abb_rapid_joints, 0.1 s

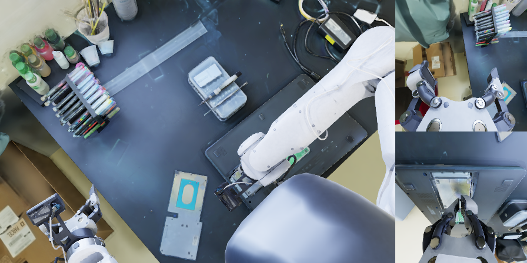R joints -4 -47 -31 -121 -32 2 65, 235 -149 43, 1 0 -100, 100 -3 1, 3. L joints 88 -85 -93 -126 79 -6 -65, 457 241 217, 80 -12 -59, -14 -99 1, 121. Camera 221 56 1264, 15 -14 -98, -67 -74 0
T_ROB_R: MoveAbsJ [-3.8,-46.9,-31.3,-121.0,-31.8,1.9,64.8], vmax, fine, tool0;
T_ROB_R: g_MoveTo 2.8;
T_ROB_L: MoveAbsJ [88.4,-85.5,-92.7,-126.0,78.8,-6.5,-64.9], vmax, fine, tool0;
T_ROB_L: g_MoveTo 120.6;

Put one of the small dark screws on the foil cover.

T_ROB_R: MoveAbsJ [-4.9,-47.5,-31.9,-119.7,-32.6,1.7,63.9], vmax, fine, tool0;
T_ROB_R: g_MoveTo 0.0;
